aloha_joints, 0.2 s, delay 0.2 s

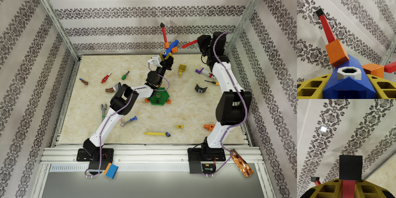R joints -1 103 90 -4 -10 62, 558 -287 323, 95 16 -28, -19 -45 -87, 12. L joints -38 151 107 71 -14 -24, 540 -107 233, 82 -38 43, -56 -69 46, 38. Camera -173 -11 966, 49 2 -87, 0 -100 -2
[-0.666, 2.637, 1.870, 1.237, -0.253, -0.415, 0.41, -0.023, 1.790, 1.572, -0.069, -0.172, 1.087, 0.13]

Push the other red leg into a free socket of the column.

[-0.666, 2.637, 1.870, 1.237, -0.253, -0.415, 0.00, 0.006, 1.788, 1.547, -0.040, -0.139, 1.098, 0.07]
